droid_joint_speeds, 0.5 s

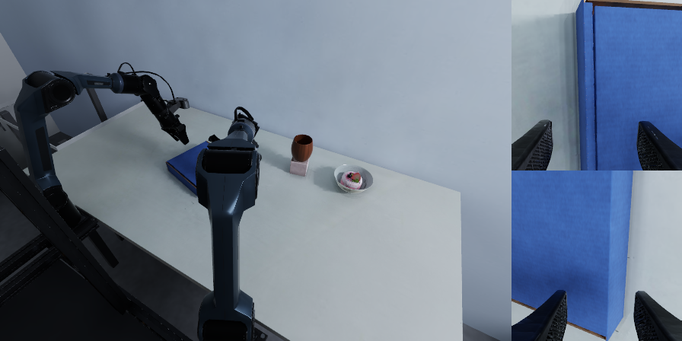R joints 27 117 -87 29 52 27, 365 -12 104, 7 46 -88, -21 -86 -47, 44. L joints -4 112 -83 -21 57 22, 419 218 103, 19 -30 -94, -26 -93 25, 56. Camera -109 -429 657, 63 39 -67, 52 -85 0

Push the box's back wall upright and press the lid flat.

[0.00, 0.00, -0.01, 0.00, 0.00, 0.00, 0.56, 0.00, 0.01, -0.01, 0.00, 0.00, 0.00, 0.44]
